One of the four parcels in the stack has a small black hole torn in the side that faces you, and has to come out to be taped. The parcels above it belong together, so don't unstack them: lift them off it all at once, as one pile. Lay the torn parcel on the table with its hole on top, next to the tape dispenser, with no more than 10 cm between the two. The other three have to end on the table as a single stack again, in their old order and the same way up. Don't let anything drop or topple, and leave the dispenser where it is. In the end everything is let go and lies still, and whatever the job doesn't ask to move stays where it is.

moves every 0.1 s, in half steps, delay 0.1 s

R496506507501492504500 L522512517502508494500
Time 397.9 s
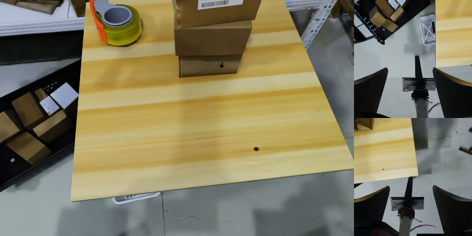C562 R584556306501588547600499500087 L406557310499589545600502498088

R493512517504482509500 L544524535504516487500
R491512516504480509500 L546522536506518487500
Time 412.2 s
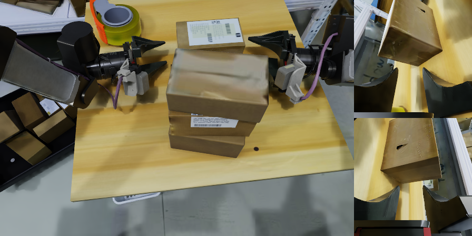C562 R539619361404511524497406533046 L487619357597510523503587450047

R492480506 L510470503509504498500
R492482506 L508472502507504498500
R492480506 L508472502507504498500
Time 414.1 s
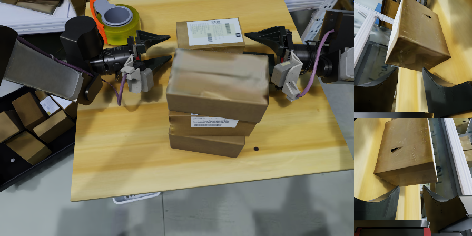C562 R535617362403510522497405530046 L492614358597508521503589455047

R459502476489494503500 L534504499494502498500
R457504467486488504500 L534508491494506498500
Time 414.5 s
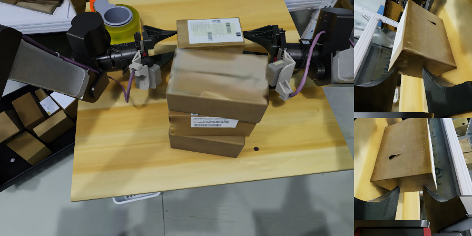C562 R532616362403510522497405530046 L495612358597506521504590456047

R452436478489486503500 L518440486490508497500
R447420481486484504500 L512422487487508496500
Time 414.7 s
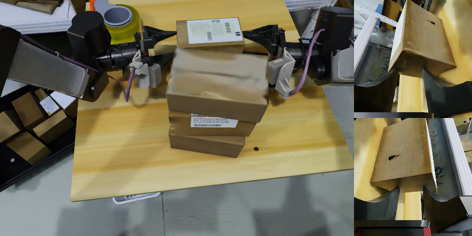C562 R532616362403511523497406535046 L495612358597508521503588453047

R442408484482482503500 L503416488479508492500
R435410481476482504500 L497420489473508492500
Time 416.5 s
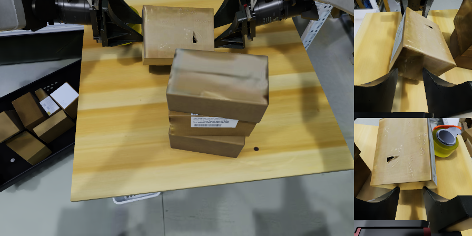C562 R512608358405530495491487599046 L476598356597522509508501400047

R436506476449490517500 L490554483449512490500
R439510474448490514500 L493558481449512490500
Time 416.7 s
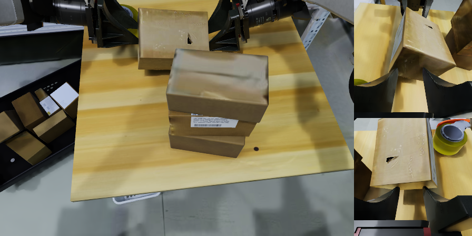C562 R509611357405529492491500600046 L473600355597523506509488401047

R444516476452492516500 L497564482453512489500
R445522480460492516500 L499564483460512487500
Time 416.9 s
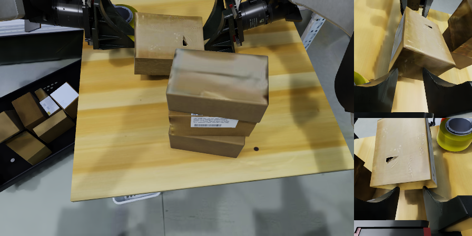C562 R507614356405528488492514599046 L470604355597523503510474404047

R451526484467492515500 L504568485469512485500
R454530485473492515500 L511570484475510485500
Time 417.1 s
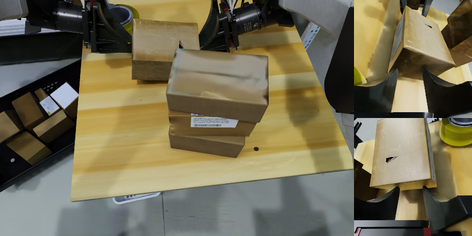C562 R505617355405527486492521597046 L469607354597523501510466407047

R462532481479492515500 L516568482481510486500
R467532478484492514500 L519564478482510489500
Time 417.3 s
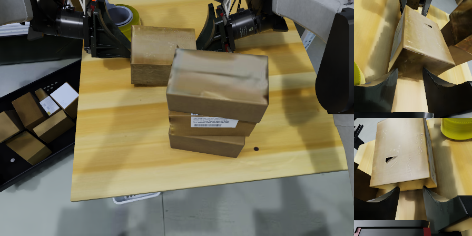C562 R504622355405526484492530595046 L467613354597522500509460409047

R493518494490498512500 L502550486488506490500
R518514509498502508500 L485538496491502493500
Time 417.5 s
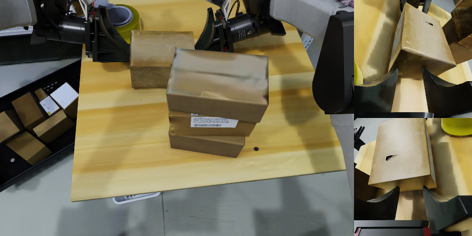C562 R504623354404525484492532594046 L467615354598522499509458410047

R538502513498502506500 L468518497493500494500
R556492516502502507500 L451504498498500493500
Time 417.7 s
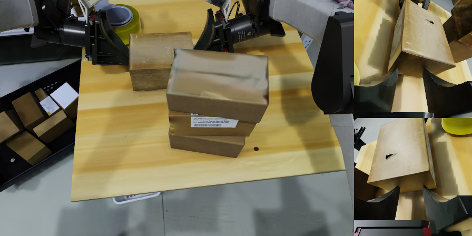C562 R504624354404524484492533594046 L466617353597522498508455411047

R562460517510506509522 L444472499504496495522
R558432514516510509522 L444450501511492497522
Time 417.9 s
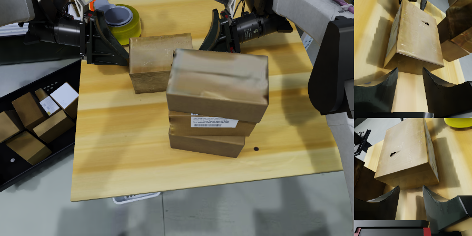C562 R509622353405524482493540591051 L463614351597522496508450414052

R550408506516512509531 L449432496511490499531
R548380499515512506519 L453406489511490499519
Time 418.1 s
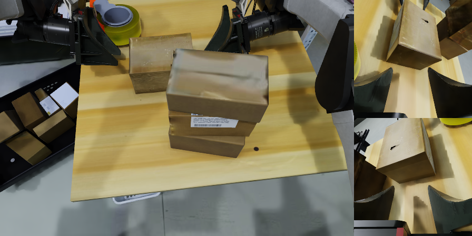C562 R514621354404524485496540592072 L459612351598522499510451413073

R544380500515512506510 L456412487510490501510
R542402499511512505500 L457436490506490502500
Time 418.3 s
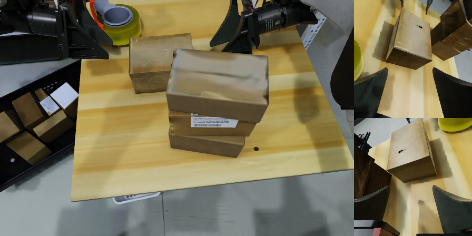C562 R517613354404524489498536593086 L456603351598522502512454412087

R525446499505506504500 L475476493500494500500
R508474500503502503500 L491502493498498499500
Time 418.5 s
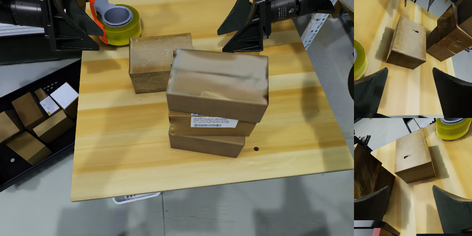C562 R520606354403524492500533594086 L453597350597522505514456411087

R496484505510498503500 L504512493498502499500
R497486510512498503500 L505512491
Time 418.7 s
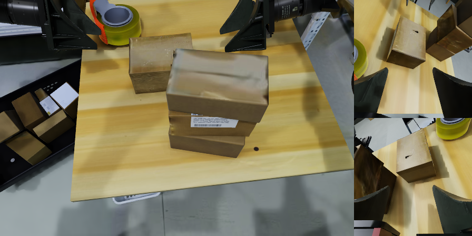C562 R521605353403524492501534594086 L453597350597522505515456411087

R499486510512500503500 L502512494
R500492506508500502500 L500512494
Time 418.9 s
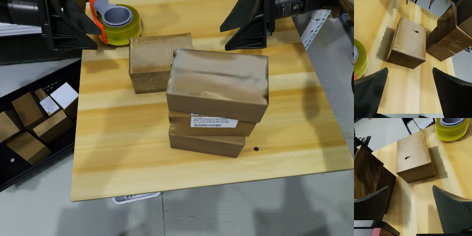C562 R521604354403524493501533595086 L453597350597522505515457411087

R499494502 L500512494
R500494500 L500512494
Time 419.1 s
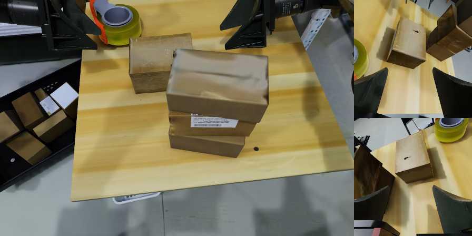C562 R521604355403524493501531595086 L453597350597522505515457411087

R500494500 L500512494
R500494500 L500512494
R500494500 L500512494
R500494500 L500512494
R500494500 L500512494
R500494500 L500510494
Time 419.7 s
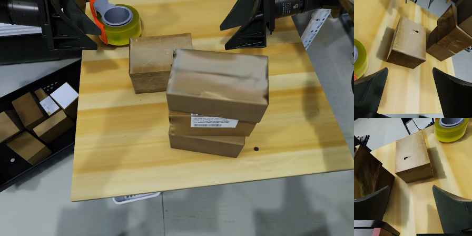C562 R521604355403525493501531595086 L453597350597522505515457411087

R500494500 L499508496
R500494500 L499504498
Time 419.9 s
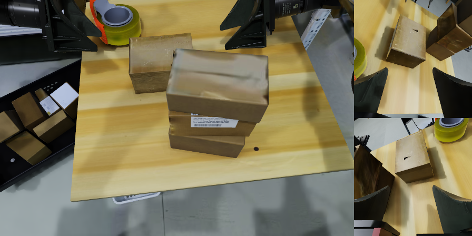C562 R521604355403525493501531595086 L453598350597522505514456411087

R500494500
R500494500
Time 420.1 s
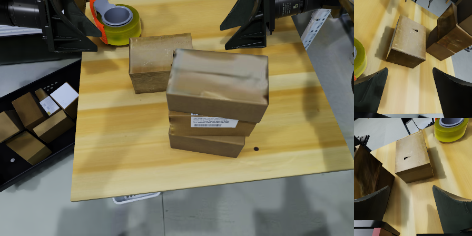C562 R521604355403525493501531595086 L453598350597522505514456411087

R500494500
R500494500
R500494500
R500494500
R500494500
R500494500
R500494500
R500494500
R500494500
R500494500
R500494500
R500496500
R500496500
R500496500
R501496498
R501496498
R501496498
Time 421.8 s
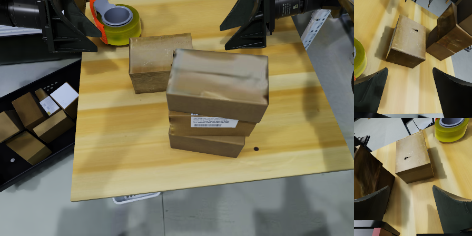C562 R521604354403524493501531595086 L453598349597522505514456411087

done
